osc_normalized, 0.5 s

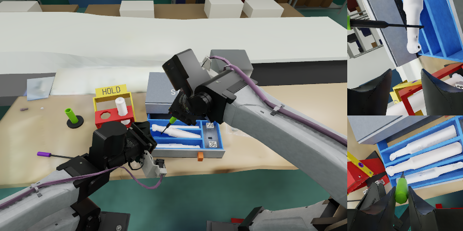R 282 -4 211, 65 13 -75, -26 -88 -39, 17. L 271 100 131, 74 -51 -44, -27 37 -89, 42. Camera -69 -6 628, 64 3 -77, 7 -100 2

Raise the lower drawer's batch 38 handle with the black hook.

[0.001, 0.002, 0.006, 0.000, 0.000, 0.000, 1.00, -0.002, -0.004, 0.001, 0.000, -0.011, -0.002, 0.01]
